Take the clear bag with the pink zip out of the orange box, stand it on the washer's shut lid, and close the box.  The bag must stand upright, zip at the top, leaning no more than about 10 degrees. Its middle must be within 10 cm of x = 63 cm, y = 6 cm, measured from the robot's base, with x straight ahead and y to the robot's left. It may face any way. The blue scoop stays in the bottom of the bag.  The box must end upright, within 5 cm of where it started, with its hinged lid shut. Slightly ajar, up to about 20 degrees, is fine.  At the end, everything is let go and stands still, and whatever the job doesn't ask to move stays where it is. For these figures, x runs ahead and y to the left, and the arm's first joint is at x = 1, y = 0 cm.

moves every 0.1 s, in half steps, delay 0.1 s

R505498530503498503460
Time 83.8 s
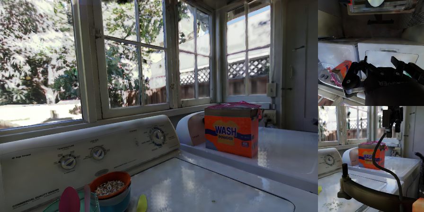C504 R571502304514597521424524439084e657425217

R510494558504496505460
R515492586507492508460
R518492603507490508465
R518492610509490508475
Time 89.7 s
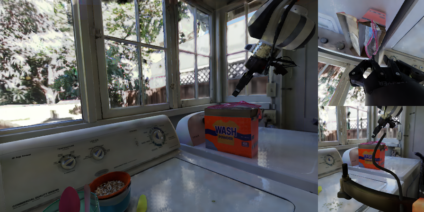C504 R590504429463581545440517421036e626428285

R488546535
R495528529
R498520526506504498500
R498514521506504498500
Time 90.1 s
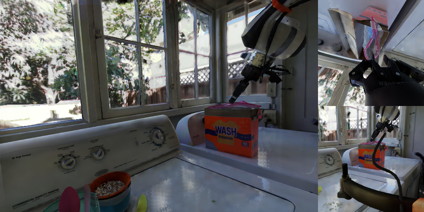C504 R588512432463582544441515421036e624431290

R498514520506504500500
R497514518506502500500
R499516517506502498500
R500516519506504498500
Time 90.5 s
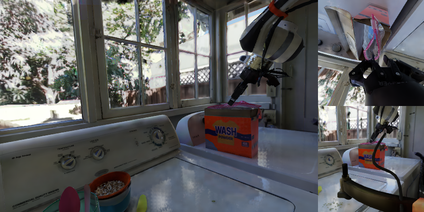C504 R587514433462582544441515421036e623432291

R499514517506504498500
R499508515506504498500
R502502512506502498500
R502498512506502498500
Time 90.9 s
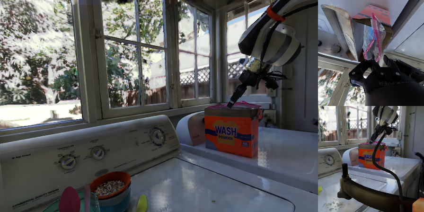C504 R586517434463582544440515421036e622433293

R504496511506502498500
R503496510
R502498508
R501500504
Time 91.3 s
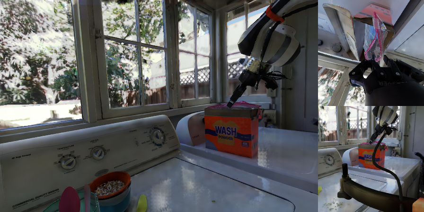C504 R587516435463581546440517422036e622434293

hold
hold
hold
hold
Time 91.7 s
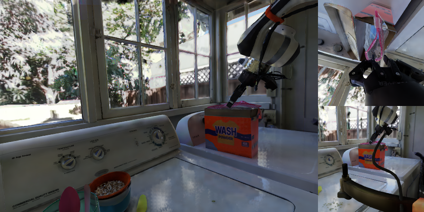C504 R587516436464581547440518422036e622434293

hold
R499500498500500500463
R499500498500500500463
R501500497500500500467
R501500497500500500477
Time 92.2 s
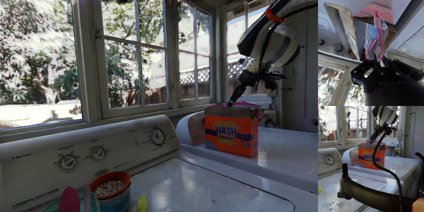C504 R587516436464581547440518422017e622434293

R501502497500500500487
hold
hold
hold
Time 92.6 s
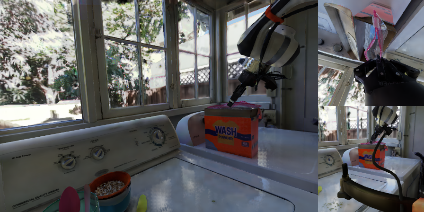C504 R587516436464581547440518422002e622434293

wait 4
R501476497
R502450499
R504416499
R504382501
R504360499
R503352497
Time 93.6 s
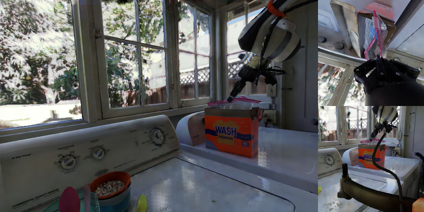C504 R587509436464580548440519422002e623432291

R503356497
R503362497
R503366497496504499498
R506368498495504497498
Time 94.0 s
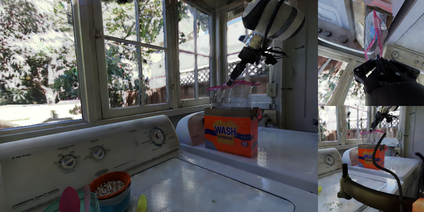C504 R587489436462579548441519422002e626429288

R506368498495504497498
R506368500495504497498
R506368500495504497498
R506368498494504495498
